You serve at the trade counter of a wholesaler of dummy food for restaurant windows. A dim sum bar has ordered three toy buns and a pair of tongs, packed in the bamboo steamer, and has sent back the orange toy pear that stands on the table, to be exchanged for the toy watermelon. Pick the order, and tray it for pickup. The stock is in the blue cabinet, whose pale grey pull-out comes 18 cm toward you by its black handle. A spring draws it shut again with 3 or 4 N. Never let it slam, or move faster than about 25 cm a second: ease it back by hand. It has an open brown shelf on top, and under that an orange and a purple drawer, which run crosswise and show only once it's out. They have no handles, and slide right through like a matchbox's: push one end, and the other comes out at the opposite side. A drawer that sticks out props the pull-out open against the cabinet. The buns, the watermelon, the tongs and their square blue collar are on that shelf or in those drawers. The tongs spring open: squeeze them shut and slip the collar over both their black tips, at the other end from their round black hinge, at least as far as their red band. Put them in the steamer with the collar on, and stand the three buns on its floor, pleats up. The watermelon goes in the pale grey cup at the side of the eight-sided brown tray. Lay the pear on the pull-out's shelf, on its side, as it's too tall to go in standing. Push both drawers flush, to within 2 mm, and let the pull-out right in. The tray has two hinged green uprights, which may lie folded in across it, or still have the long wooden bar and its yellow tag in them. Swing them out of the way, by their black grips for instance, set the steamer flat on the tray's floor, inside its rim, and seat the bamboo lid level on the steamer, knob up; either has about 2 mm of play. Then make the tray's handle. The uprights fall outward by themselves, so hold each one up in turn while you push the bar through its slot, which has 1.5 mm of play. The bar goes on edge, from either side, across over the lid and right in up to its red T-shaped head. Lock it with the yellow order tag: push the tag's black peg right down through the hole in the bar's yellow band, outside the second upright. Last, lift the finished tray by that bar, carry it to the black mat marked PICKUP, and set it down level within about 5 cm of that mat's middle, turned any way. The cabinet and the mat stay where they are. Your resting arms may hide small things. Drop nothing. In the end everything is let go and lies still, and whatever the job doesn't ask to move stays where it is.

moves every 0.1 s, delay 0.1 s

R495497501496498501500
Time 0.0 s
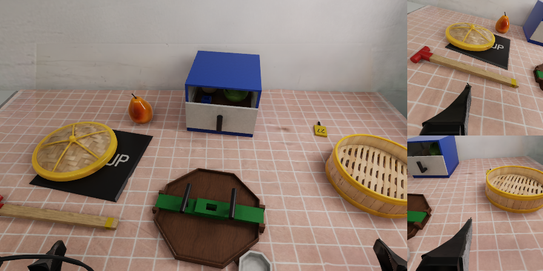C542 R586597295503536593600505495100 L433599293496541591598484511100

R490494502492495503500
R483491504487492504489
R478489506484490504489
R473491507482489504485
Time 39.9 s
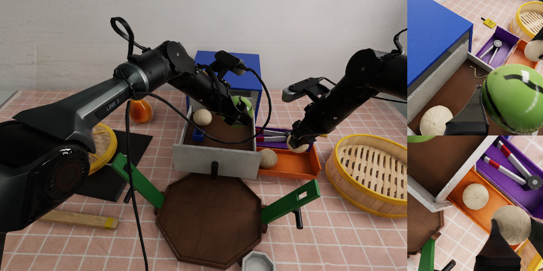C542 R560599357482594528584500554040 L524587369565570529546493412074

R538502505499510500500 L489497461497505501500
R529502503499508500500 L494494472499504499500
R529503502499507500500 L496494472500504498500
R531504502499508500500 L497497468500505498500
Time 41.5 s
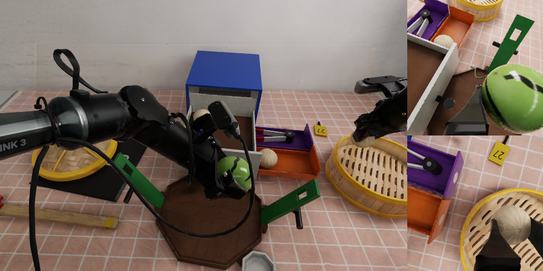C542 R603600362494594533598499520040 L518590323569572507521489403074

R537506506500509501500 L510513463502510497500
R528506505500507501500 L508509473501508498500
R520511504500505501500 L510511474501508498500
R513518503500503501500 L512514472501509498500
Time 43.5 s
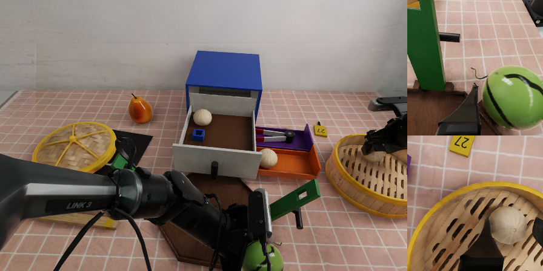C542 R617614364498594535600499508057 L531615296570570487487495401088

R500503499 L501505499
L501505499
L501504499
L496488500
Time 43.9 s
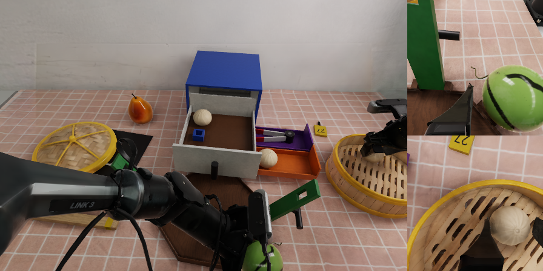C542 R617615364498594535600499508057 L531616295570570486487494401094

L491472501
R500486499 L487459502
R500473498 L485453503
R499462497 L484461515499494502495
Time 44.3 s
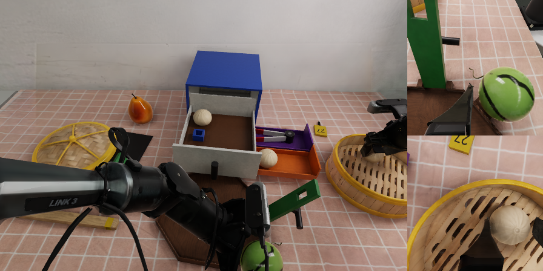C542 R617615364497594534600500508057 L529609295570570485487493401094

R500454497 L483471527496488505495
R501462497 L486482527496488506493
R486476496500497500500 L487487527496488506490
R472488495500494501500 L488488526497489506490
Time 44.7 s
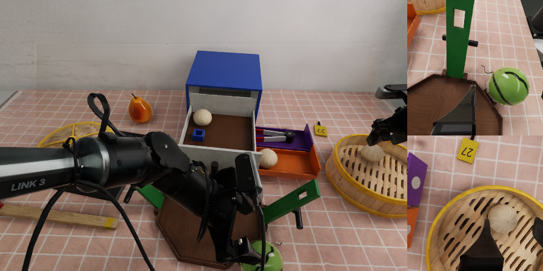C542 R616605364496594535600501509057 L525601303568572490499488401086

R460493495501492501500 L488488527496488506494
R466495496501493501500 L491491520497491505500
R464495498502493502500 L490494521497490506490
R461495498503492502500 L489496523497489507495
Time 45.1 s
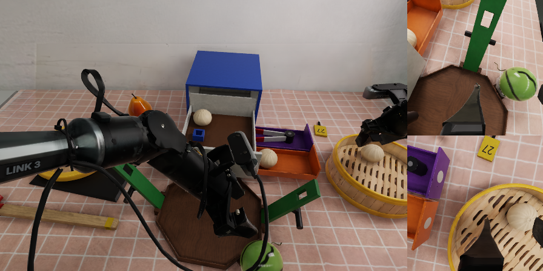C542 R607604362492594534599502515057 L522597311565576496511485402075

R456495497504490502500 L488495526496487507495
R465494499504492501500 L491496520497490505500
R465494499504492501506 L490497521498490505495
R462494499504491502506 L490497523498489506492
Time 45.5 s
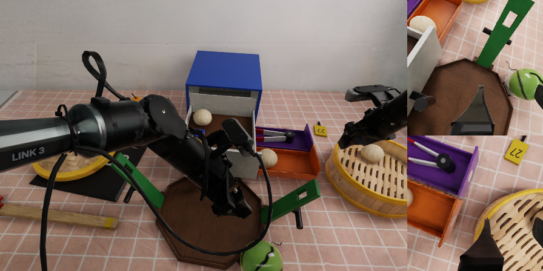C542 R595604361487593535597504524058 L520596317561579500523482404068

R456494498504490502500 L488496526498487507493
R465494498503492502500 L490497520498490506500
R465494498504492502500 L490497521498489506492
R462494498504491502500 L490497522498488506495
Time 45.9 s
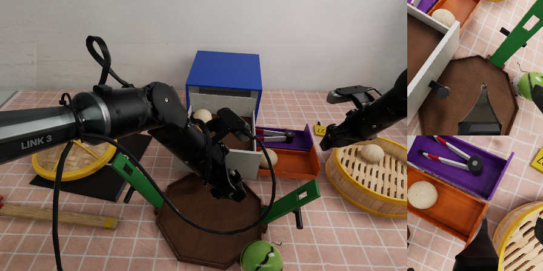C542 R583604360482592535594506533062 L518595324556583504534482408059

R456495497505490502500 L488497526498486506500
R465494498504492501500 L490497520499489505500
R465494498504492502500 L490497520500489505495
R461494498504492502500 L489497522500488505495
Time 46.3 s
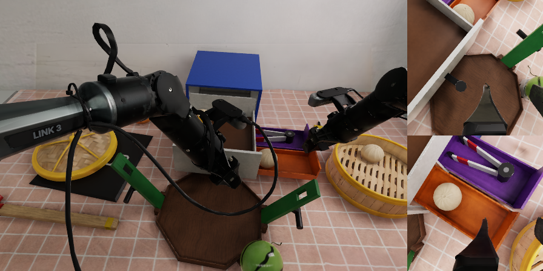C542 R572605360477590536591507542062 L515594329551586508546481413054

R456494497505490503500 L488497526500486506492
R465494497504492502500 L490498520500489505495
R465494497504492502500 L490498520500488504494
R461494497504492502500 L489497522501487504500
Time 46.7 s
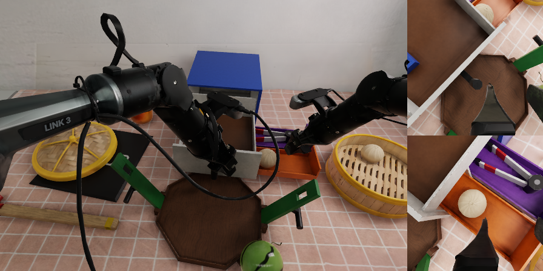C542 R560605359471589536586508550062 L513594335545588513557483420045

R455494496505490503500 L489497525501485505500
R465495496504492502500 L490497520501488504500
R480497497502496501500 L488497524501485505500
R492498499 L486497530501482505500
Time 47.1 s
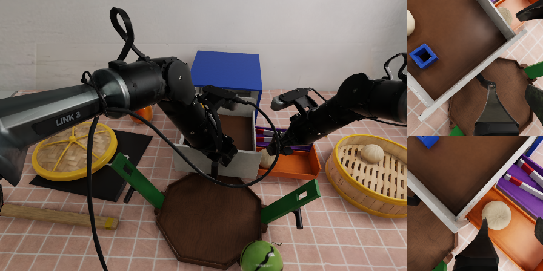C542 R549604358466587537581507558062 L511594341539590518568485428043

R497498500 L484497535502477506500
R497498500 L483497537503476506500
R498498500 L482498537503475505500
R498498500 L482498536504475505500
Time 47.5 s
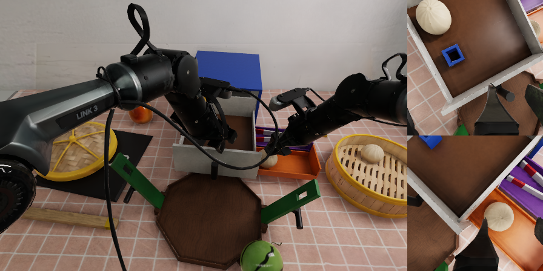C542 R548604358466586537581507558062 L508594351529592527583490445043

R498498500 L486497526504483503500
R499498500 L487497523504484503500
L488497523504485503500
L488497523504484502500
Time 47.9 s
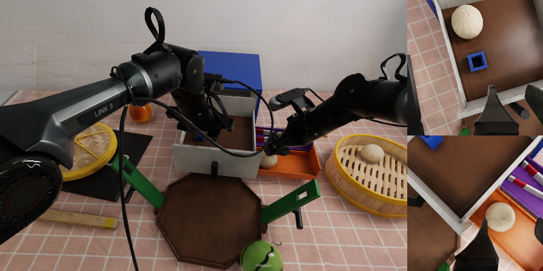C542 R548604358466586537581508558062 L504594358519592533592495462043

L491497517504489502500
L492497515504491502500
L492497514504492502500
L493497514504491501500
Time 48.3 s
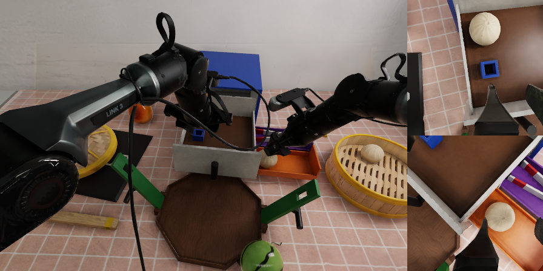C542 R548604358466587537581507558062 L502595363513592537596497473043

L493497513504492501500
L493497513504492501500
L494496513504492501500
L494496512504493501500
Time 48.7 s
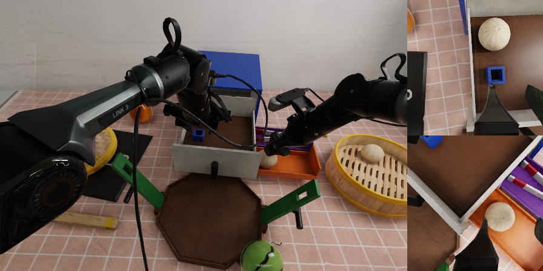C542 R548604358466587537581507558062 L501596366509591540598499481043

L495495509503495501500
L496495506503497501500
L497494504503499501500
L497495504
